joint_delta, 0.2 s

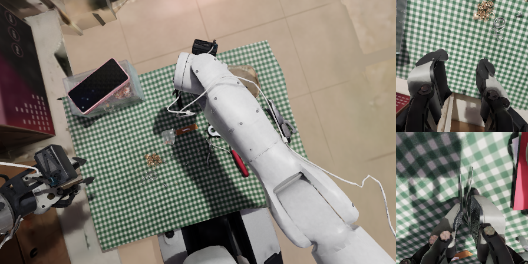R joints -38 -92 61 -41 -63 51 69, 526 -127 23, 13 -7 -99, -49 -87 0, 9. L joints -19 -23 34 -109 21 -30 -29, 379 211 208, 13 -48 -86, -97 -26 0, 30. Camera 374 -71 683, 3 0 -100, -29 -96 -1

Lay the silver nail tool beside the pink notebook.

R500495506513502496488491 L500500500500500500500501
